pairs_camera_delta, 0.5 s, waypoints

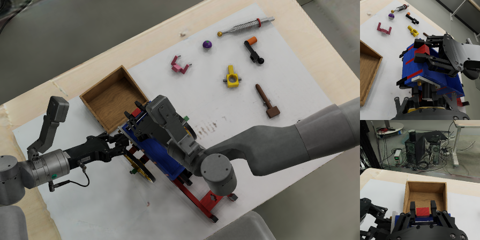R -101 -18 924, -69 -50 52, 68 -70 23, 27. L -138 48 929, 79 -29 55, 62 36 -70, 21. Camera 1038, 0 -31 -95

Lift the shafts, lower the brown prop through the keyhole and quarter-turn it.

R: position x=+17 y=+8 z=-30 rotation rx=+0.0 ry=-0.3 rz=-0.1 grip=-1 | L: position x=-27 y=+8 z=-19 rotation rx=+0.1 ry=+0.2 rz=-0.2 grip=-1
